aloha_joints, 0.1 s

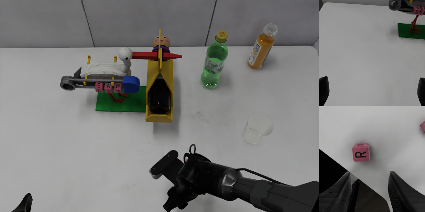R joints 56 99 -49 -1 45 12, 163 -76 67, 2 4 -100, 68 -73 -2, 40. L joints -3 1 -26 3 64 -7, 109 309 239, 82 0 -57, 4 -100 5, 99. Camera -1 -13 879, 46 0 -89, 0 -100 0
[-0.058, 0.012, -0.460, 0.045, 1.109, -0.114, 1.00, 0.971, 1.726, -0.851, -0.023, 0.781, 0.212, 0.40]

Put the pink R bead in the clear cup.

[-0.058, 0.012, -0.460, 0.045, 1.109, -0.114, 1.00, 1.007, 1.855, -0.951, -0.036, 0.798, 0.199, 0.40]
